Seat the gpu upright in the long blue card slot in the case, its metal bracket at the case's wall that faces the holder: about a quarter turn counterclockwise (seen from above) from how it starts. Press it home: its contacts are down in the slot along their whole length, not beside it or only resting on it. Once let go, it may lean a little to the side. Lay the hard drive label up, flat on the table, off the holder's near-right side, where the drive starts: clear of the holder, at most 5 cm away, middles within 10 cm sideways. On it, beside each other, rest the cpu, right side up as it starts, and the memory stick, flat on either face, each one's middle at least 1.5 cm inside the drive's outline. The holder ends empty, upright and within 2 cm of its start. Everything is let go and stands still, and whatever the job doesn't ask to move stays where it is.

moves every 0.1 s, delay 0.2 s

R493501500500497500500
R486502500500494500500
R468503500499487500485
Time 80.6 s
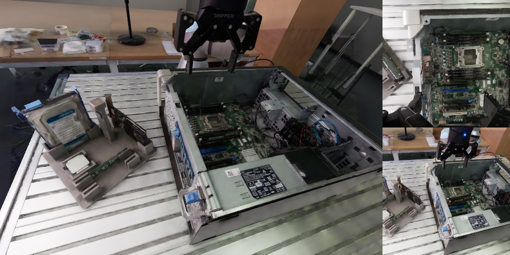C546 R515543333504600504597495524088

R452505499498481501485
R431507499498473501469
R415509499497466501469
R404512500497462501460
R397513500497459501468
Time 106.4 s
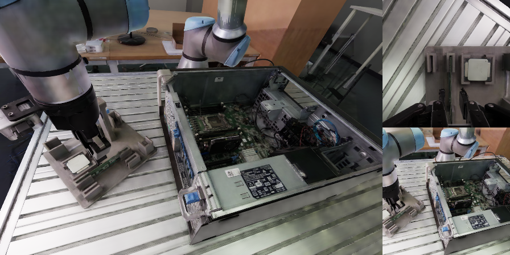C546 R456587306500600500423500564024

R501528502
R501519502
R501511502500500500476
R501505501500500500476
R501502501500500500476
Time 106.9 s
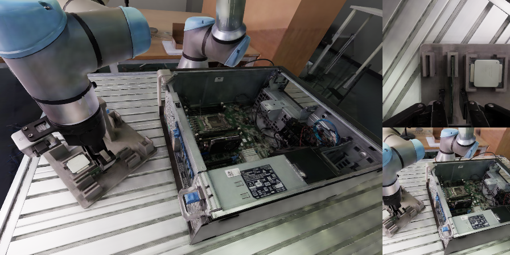C546 R456596306500600500423500564024

hold
R501500501500500500485
hold
hold
hold
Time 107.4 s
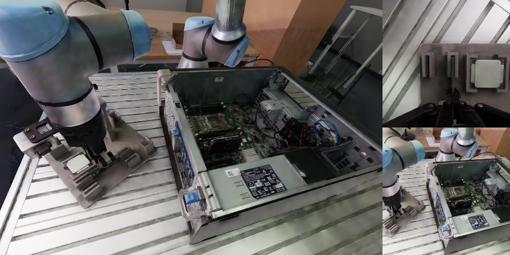C546 R456597306500600500423500564002

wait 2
R501493501
R501486501
R500470501
R499455500
R497448498
R495446498
R481458496
R468471493
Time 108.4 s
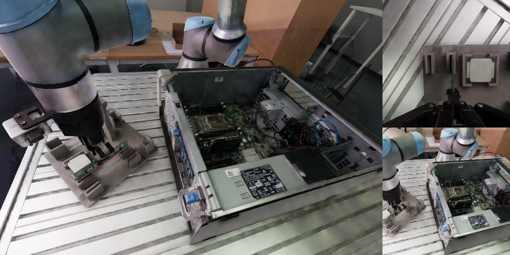C546 R456588307500600500423500564002

R453484500
R441493507
R432500526
R426502542
R423504560502500502498
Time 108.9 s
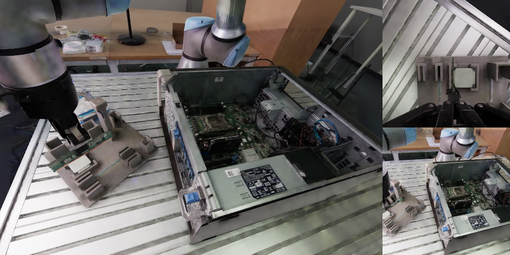C546 R447580306500600500423500564002

R422506574504500504498
R432509589510500512498
R441511600516500519498
R454513605521500525498
R463513607524500529498
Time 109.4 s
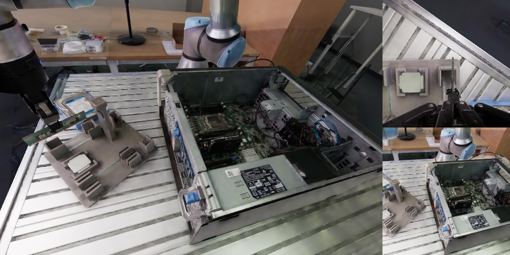C546 R424582325496600504423495564002

R471512598523500529498
R477511588522500527498
R481513569517500521498
R484516553513500516498
R487519536508500510498
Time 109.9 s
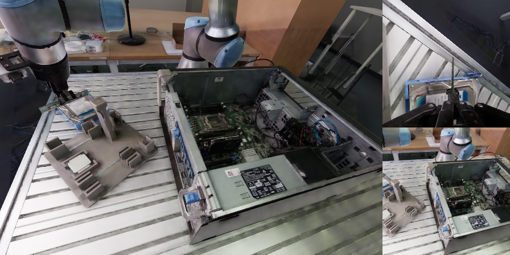C546 R414586352472593524429463559002

R489520524505500505498
R493516515503500503498
R495511509
R497506505
R498503502
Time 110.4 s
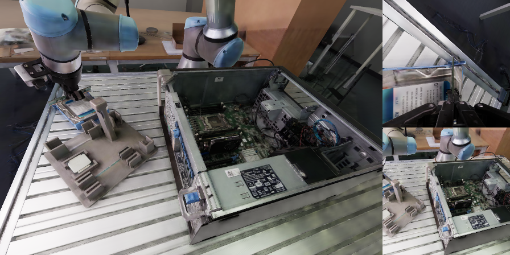C546 R410591365460585534434448554002

R499502501
hold
hold
hold
hold
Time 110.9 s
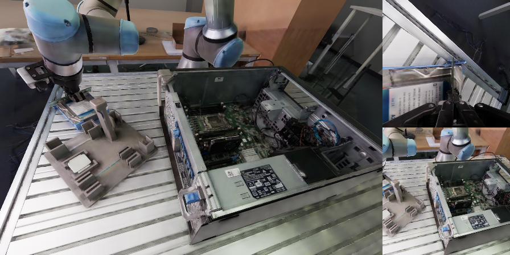C546 R409593366459585534435447554002

hold
R500499500500500500514
R501499499500500500512
R505499496500500500512
R509499493500500500512
R512498488499500500506
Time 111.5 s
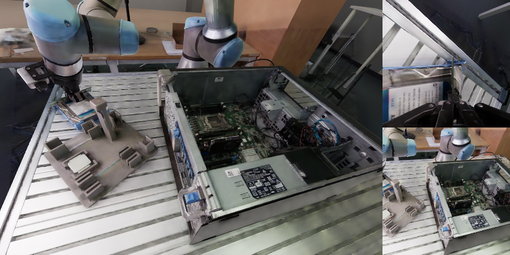C546 R409593366459585534435447554005

R515498486
R514495478497504499500
R512492471494508499500
R510486455489515497500
R509481442484521496500
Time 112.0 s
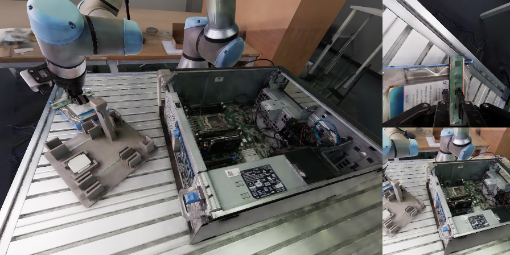C546 R413593363460585534435448555014

R509476427479528495500
R509473417476533495500
R517474412474543495509
R525476411473552494509
R537484418474563494523
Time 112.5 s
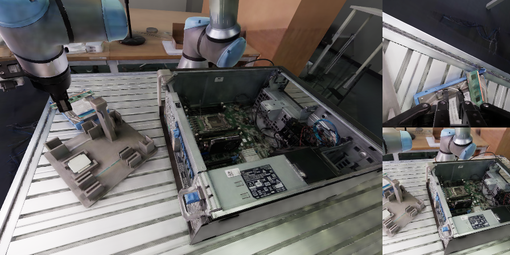C546 R416587345471592527448461576014

R546490425476571493523
R551495434478573493531
R552499441480572493527
R547500450483564494527
R542501457486557495520
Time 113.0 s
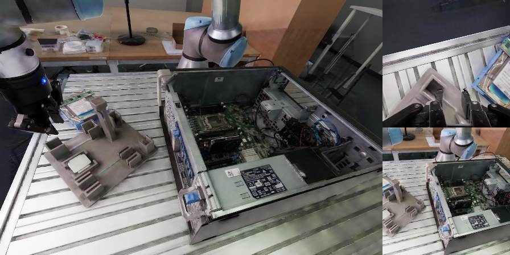C546 R425583323488598515499485599030

R532500467489544496516
R524500474492534497511
R516500483494522498506
R510501490497513498500
R506501495498506499500
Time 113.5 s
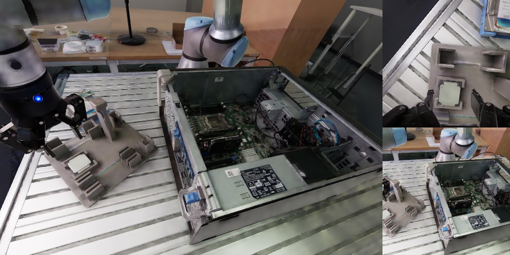C546 R437583310499600503555498583057

R503500497499503499500
R501500498
hold
hold
hold
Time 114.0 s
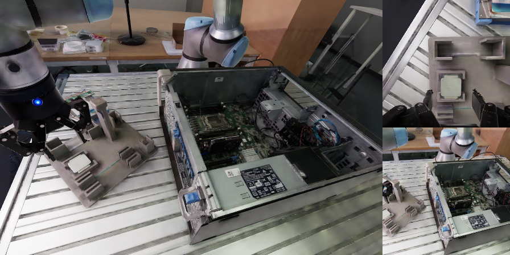C546 R440583308500600500564500577060

hold
R500506500
R500512501500499501500
R501525501
R502537503500498501500
R502543503
R501544502
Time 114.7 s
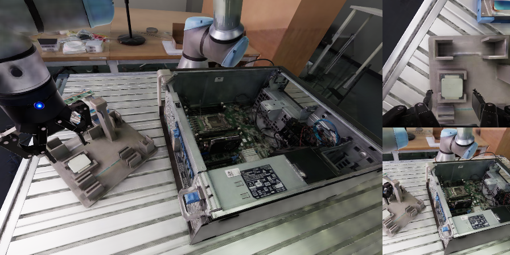C546 R440586307500600500564500577060

R501539502
R501532501
R501523501
R501516501
R501509501500500500460
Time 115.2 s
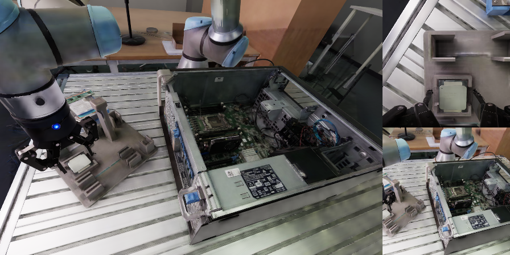C546 R440597308500600500563500577060

R501504502500500500460
R501501502500500500460
hold
R500500501500500500460
R500500501500500500460
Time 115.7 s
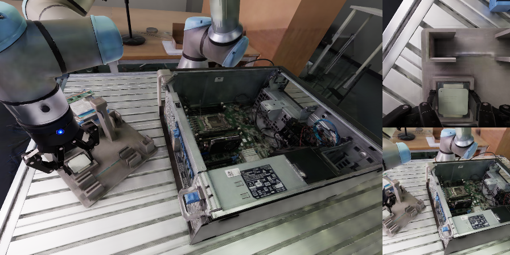C546 R440600308500600500563500577048

R500500501500500500460
R500493501500500500460
R500486501
R499472502
R497459502
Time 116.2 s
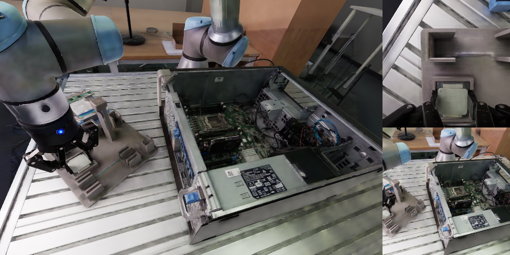C546 R440600308500600500563500577044

R486459511
R475463520
R459473534
R446483545
R443490556
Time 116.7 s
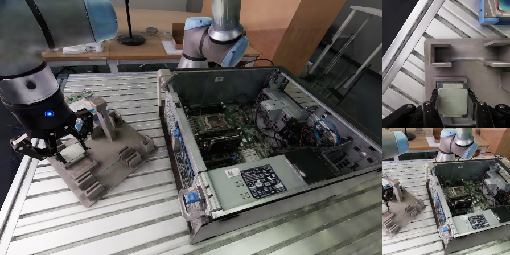C546 R438590311500600500563500577044

R445497565
R462502576
R477505583
R492507584
R501508582
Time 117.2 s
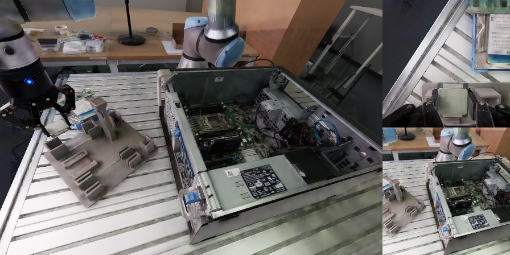C546 R423587328500600500563500577044

R504510569
R504512557
R502516541
R500519529
R498520519
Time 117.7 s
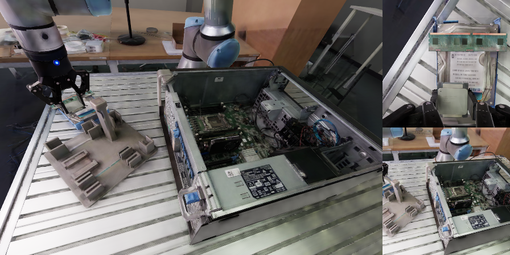C546 R422590350500600500563500577044

R496520512
R497516507
R498511504
R499506502
R499504501
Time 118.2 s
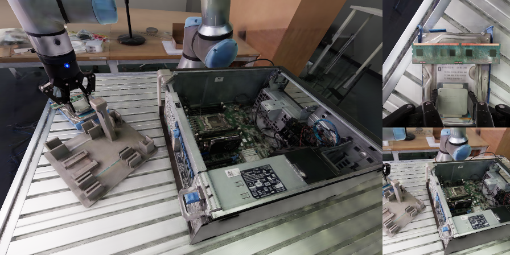C546 R421595356500600499563501577044

hold
hold
hold
hold
hold
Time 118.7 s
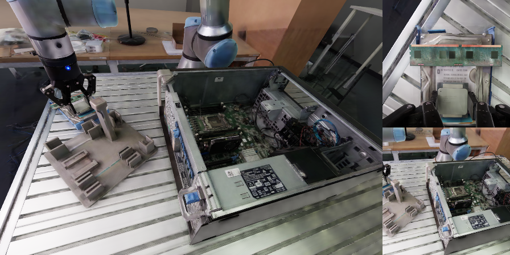C546 R421597357500600500563501577044

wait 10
R500500500500500500518
R500499500500500500518
R500499500500500500518
R500499500500500500518
R500492500500500500518
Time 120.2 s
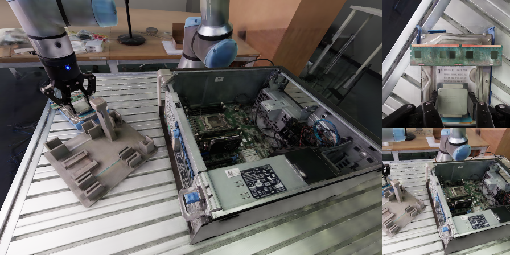C546 R421597357500600500563501577044

R500486500500500500505
R500471500500500500506
R500459500500500500505
R501443500500500500516
R501431500500500500516
